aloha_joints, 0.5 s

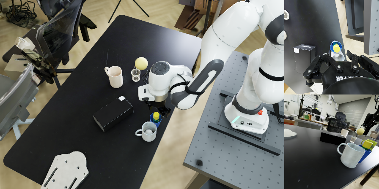R joints 22 5 7 -149 2 154 -47, 382 216 142, -1 0 -100, -97 26 1, 70. Camera 203 752 1156, 24 -50 -83, -90 -44 0
[0.392, 0.085, 0.119, -2.599, 0.032, 2.685, -0.822, 0.81]

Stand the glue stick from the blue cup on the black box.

[0.400, 0.179, 0.103, -2.600, -0.005, 2.784, -0.798, 0.80]
